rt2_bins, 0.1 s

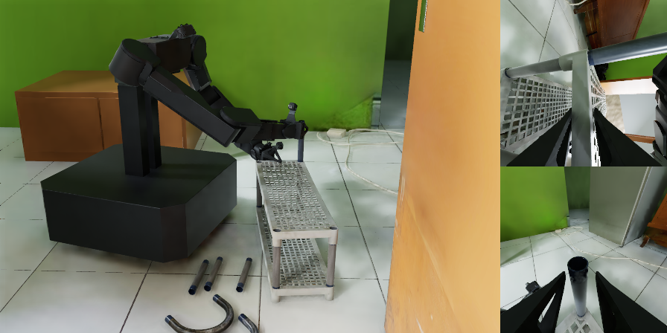R 448 314 396, 29 94 -17, 96 -29 -1, 45. L 364 284 242, 86 -44 -25, 11 -31 94, 32. Camera 946 -1666 972, -32 88 -34, 94 34 0

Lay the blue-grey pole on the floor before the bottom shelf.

0 128 128 128 128 128 128 255 128 128 128 128 128 128 187
